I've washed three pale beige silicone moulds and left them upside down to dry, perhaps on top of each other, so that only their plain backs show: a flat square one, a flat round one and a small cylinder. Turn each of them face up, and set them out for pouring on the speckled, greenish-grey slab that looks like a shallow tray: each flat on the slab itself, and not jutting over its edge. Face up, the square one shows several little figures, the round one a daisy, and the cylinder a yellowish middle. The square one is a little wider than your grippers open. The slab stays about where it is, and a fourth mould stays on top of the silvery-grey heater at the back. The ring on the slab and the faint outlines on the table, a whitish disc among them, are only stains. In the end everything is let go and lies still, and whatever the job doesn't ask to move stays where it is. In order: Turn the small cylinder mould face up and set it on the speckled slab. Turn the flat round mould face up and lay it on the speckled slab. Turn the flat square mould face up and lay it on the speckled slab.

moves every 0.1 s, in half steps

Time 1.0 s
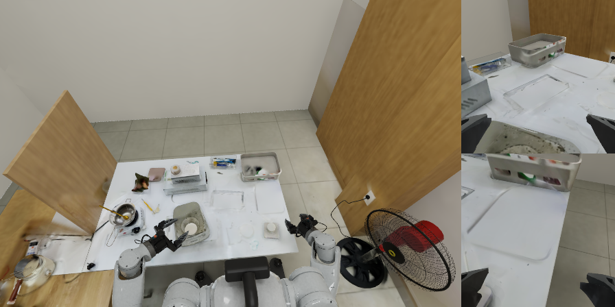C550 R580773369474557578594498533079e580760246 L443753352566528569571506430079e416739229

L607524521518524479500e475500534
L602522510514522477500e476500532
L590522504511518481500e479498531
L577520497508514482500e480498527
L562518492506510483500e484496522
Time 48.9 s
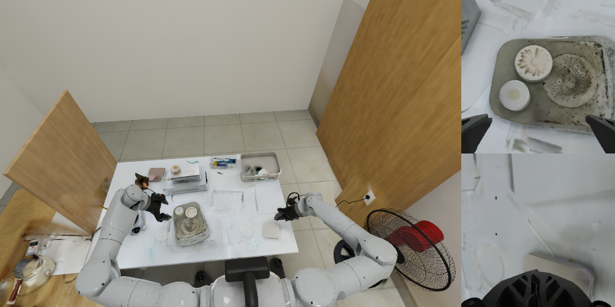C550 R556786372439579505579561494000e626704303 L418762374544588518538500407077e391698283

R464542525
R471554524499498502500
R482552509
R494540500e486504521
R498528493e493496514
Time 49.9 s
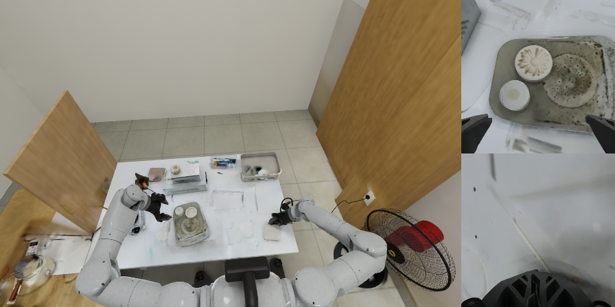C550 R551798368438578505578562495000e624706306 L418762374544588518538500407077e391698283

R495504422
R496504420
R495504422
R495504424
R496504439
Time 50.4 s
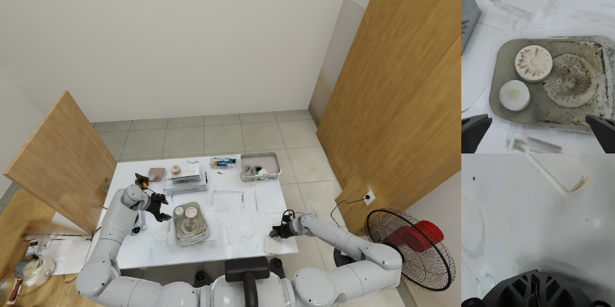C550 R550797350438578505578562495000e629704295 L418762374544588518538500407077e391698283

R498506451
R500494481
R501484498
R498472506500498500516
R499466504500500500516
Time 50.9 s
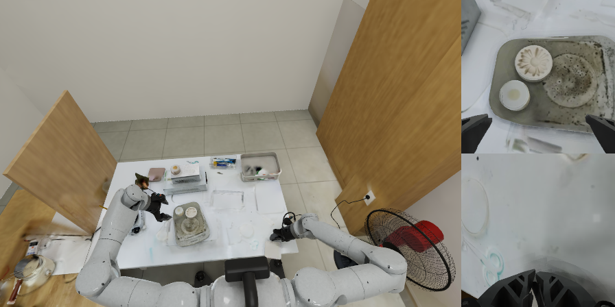C550 R550795347439579503579562495004e630702292 L418762374544588518538500407077e391698283

R497460501500500500534
R497456501502500501524
R506472483506514508513
R515490463509526518500
R522504444506530519500
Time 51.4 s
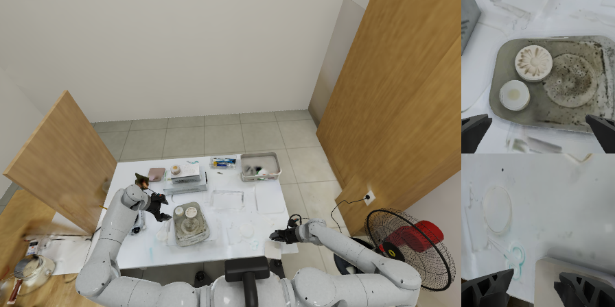C550 R552787343433573515572568489039e632698279 L418762374544588518538500407077e391698283

R520506443506532519500
R518504443505532521500
R519504441505530521500
R520506441505530521500
R520506443505532521500
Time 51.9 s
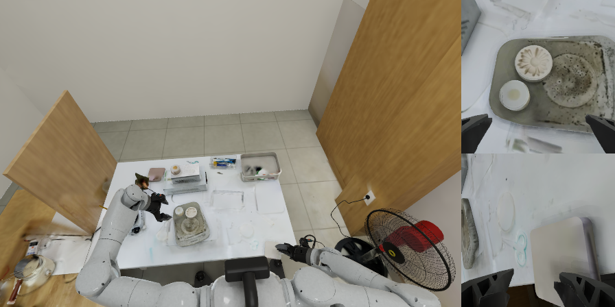C550 R556787331429557541553582478039e631691262 L418762374544588518538500407077e391698283

R520506443503532520500
R519506441503530520500e491490465
R520508443506530519505e495500477
R520508450508532520505
R511518463512526521500
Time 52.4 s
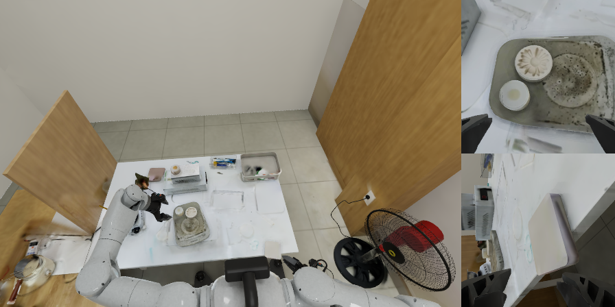C550 R561787320435538565529592475043e630691260 L418762374544588518538500407077e391698283

R503526478515520522500
R493530491514514520500
R491524490507504509500
R485524488509496505500
R494522498513504511500
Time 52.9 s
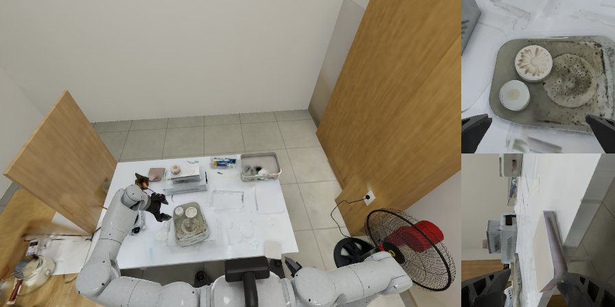C550 R563791321441519578514598486043e630707290 L418762374544588518538500407077e391698283

R478524479504496508500
R491520484502502505500e494536494
R497512497506504506500e494536487
R499514497506504506500
R497514497506504506500
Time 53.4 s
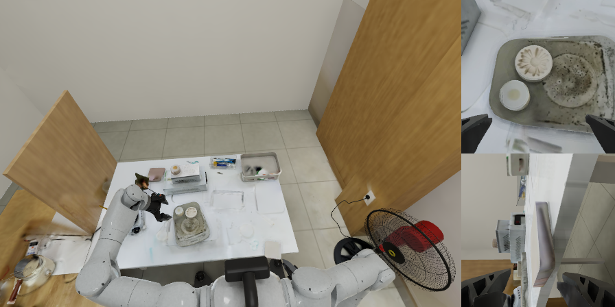C550 R561795320442511580508599492043e626718295 L418762374544588518538500407077e391698283

R494512498506504506500
R497512497506504506500
R498510495504504506500
R499506496
R498502495
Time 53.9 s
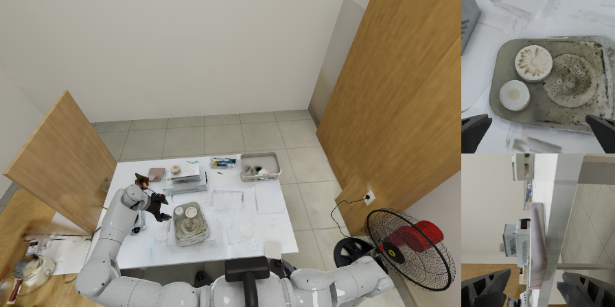C550 R561796320444506582504600495043e625723291 L418762374544588518538500407077e391698283

hold
hold
hold
R499502508501484503495
R500504519502466501495
R499504534503476497494
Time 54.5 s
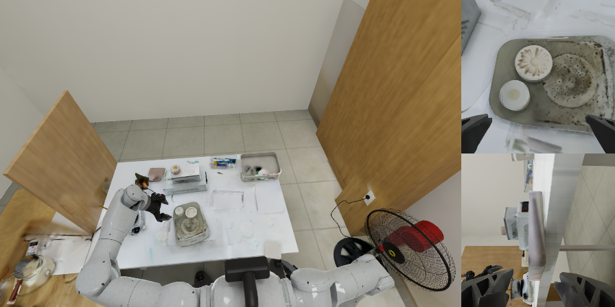C550 R560797321433505574503600496039e626721292 L418762374544588518538500407077e391698283

R491500537503490497500e506486496
R476498532500494500495e505496493
R475498534
R483498517500500500466
R493498508502500501467
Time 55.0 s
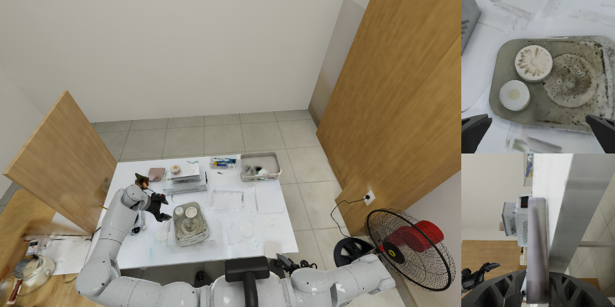C550 R555797328430505571503600496017e626720292 L418762374544588518538500407077e391698283

R499500502500500500482
R499502502500500500486
R500502500500502500486
R500502500498502499486
R499490502
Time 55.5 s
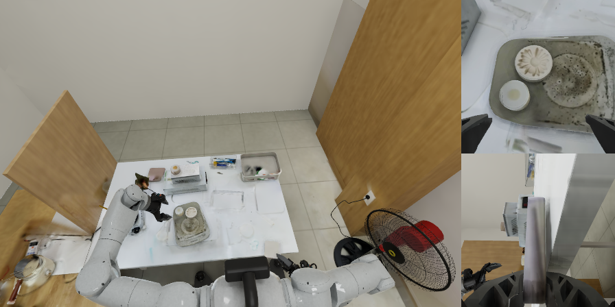C550 R555797328430504571503600497015e626720292 L418762374544588518538500407077e391698283

R499478502
R491450514496500494490
R481430523489500488490
R490444522496502494490
R500474513
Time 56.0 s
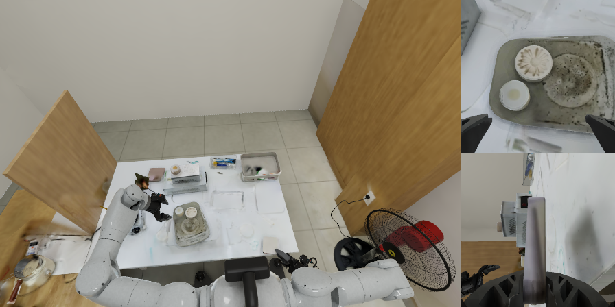C550 R552787331430512571509599491015e631707285 L418762374544588518538500407077e391698283

R501498503
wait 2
R464472511
R429446522
R411428530504500501490
R414432529504498499490
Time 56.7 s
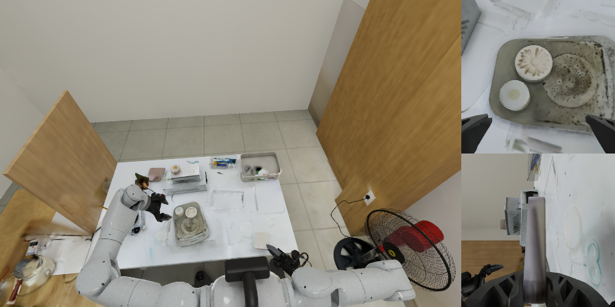C550 R539778334430514571510599491015e631706285 L418762374544588518538500407077e391698283

R419450525508494494490
R426468523515490488490
R445480517512492489490
R445484517513490488490
R436492518517486481490
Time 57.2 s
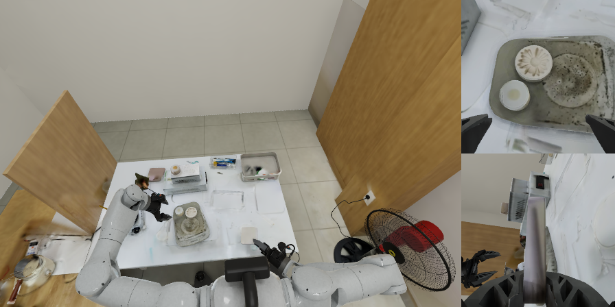C550 R523773339427516566523597502015e629709291 L418762374544588518538500407077e391698283

R450488516515488486490
R448488516515488486490
R438492521518486479490
R448488516513488488490
R448486516515490488490
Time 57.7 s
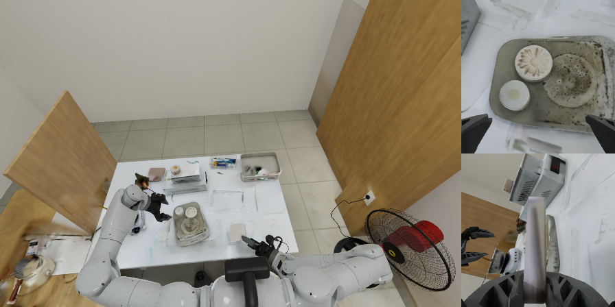C550 R510772343422519560537591518015e625713301 L418762374544588518538500407077e391698283

R438494519518486479490
R449488514515488486490
R448486516515488486490
R438494519517486481490
R448488516515488486490
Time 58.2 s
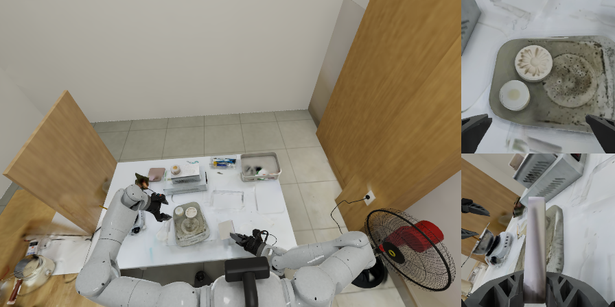C550 R496771347420525554548581534015e618716313 L418762374544588518538500407077e391698283

R478490507539486473490
R497496503566480457490
R498498499574476452490
R498498499574476452490
R498498499574478452490
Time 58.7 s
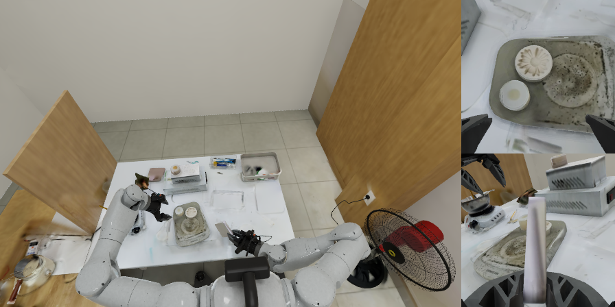C550 R494771348419525554558521578015e614712319 L418762374544588518538500407077e391698283

R498498499574478452490
R498496499572478451490
R498496499572478451490
R498496499574476452490
R498498499574476452490
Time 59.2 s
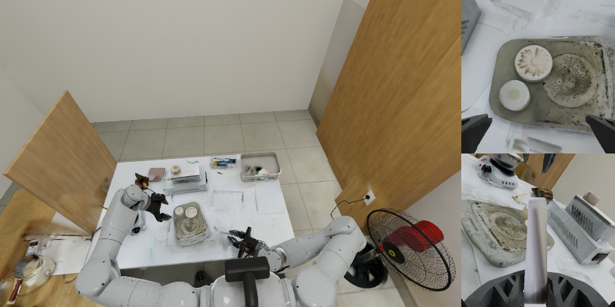C550 R494771347419525553531442575015e609709325 L418762374544588518538500407077e391698283

R470500508552480465490
R442500516529484478490
R449496514517488489490
R446496515519488490490
R436500520522486485490
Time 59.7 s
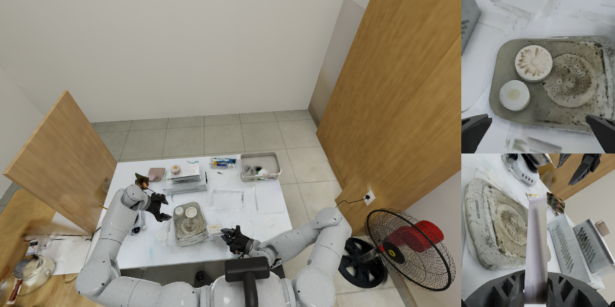C550 R482772351418528549509420560015e598708334 L418762374544588518538500407077e391698283

R448496516517488489490
R448496516517488489490
R438500519520486484490
R448494516519488490490
R446494515519488490490
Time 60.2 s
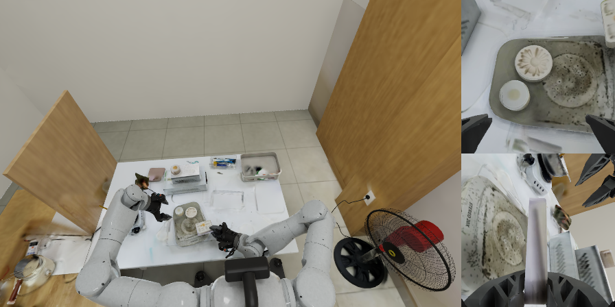C550 R469773354416531544493412547015e584706341 L418762374544588518538500407077e391698283

R436500518520486484490
R446494515519488490490
R450500516521488488490
R441514517524486481490
R445528519529484478490
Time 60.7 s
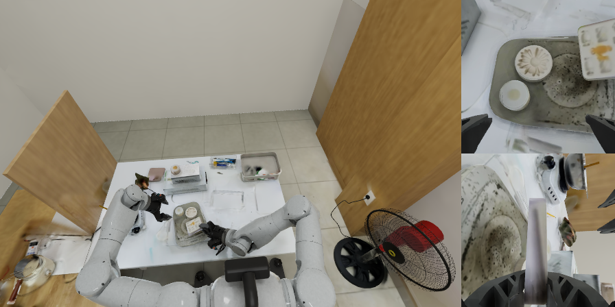C550 R455775359416535541474407527015e569702345 L418762374544588518538500407077e391698283

R458542517531484479490
R481542510517492487490
R495530502506498496490
R501522498
R499518497
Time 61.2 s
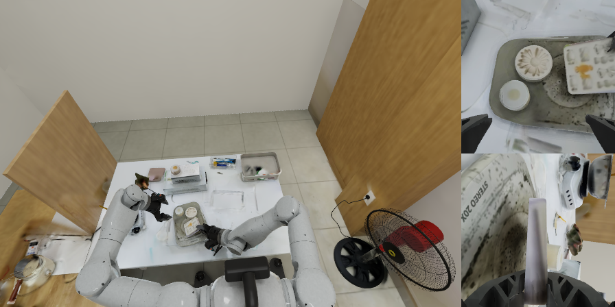C550 R451783360417538540466407516015e561704345 L418762374544588518538500407077e391698283

R498514499499500502514
R498512499499500502509
R499510497500498500520
R499510497500498500513
R501506498500500500517
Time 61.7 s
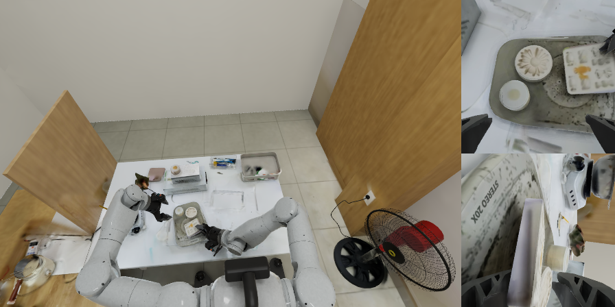C550 R451786361416538540466407516038e560706345 L418762374544588518538500407077e391698283

R501504498500500500511
R516502491500500500506
R532502482
R546502478
R552500478
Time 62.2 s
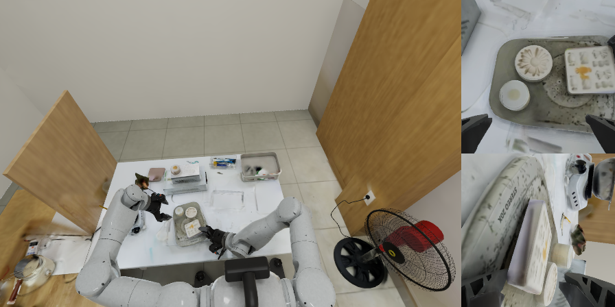C550 R458786357416538540466407516046e564705345 L418762374544588518538500407077e391698283

R547478480500500500508
R539456484500500500508
R526432492
R521424495
R530416498502500501525
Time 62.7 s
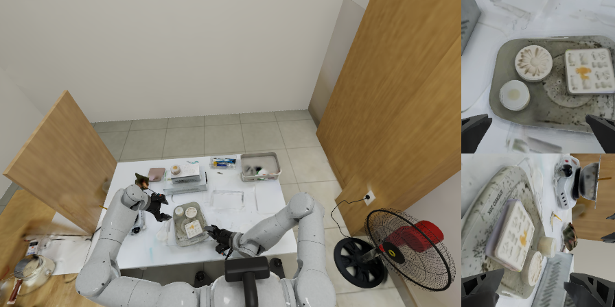C550 R466773353416538540466407516060e573695344 L418762374544588518538500407077e391698283

R541412497502500501525
R529446502500500500514
R509480503
R504498501
hold
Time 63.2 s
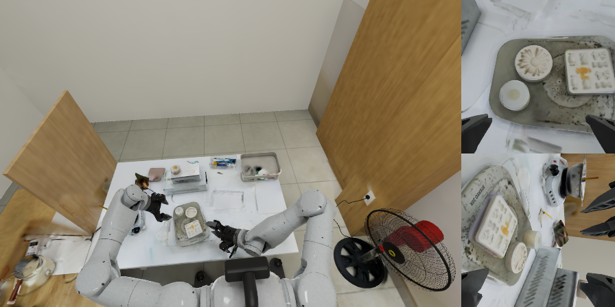C550 R470764353416538539466407516079e580686342 L418762374544588518538500407077e391698283

hold
hold
hold
hold
hold
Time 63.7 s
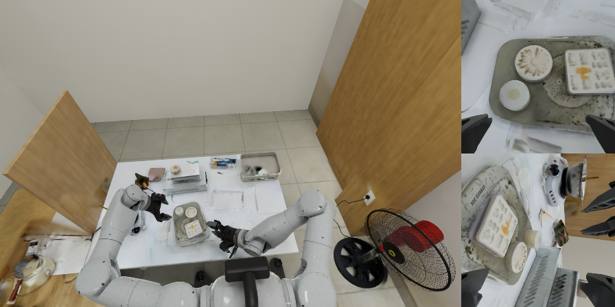C550 R470764353416538540466407516079e580686342 L418762374544588518538500407077e391698283

hold
hold
hold
hold
hold
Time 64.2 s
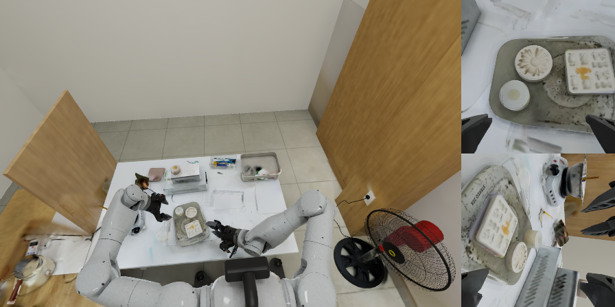C550 R470764353416538540466407516079e580686342 L418762374544588518538500407077e391698283

done
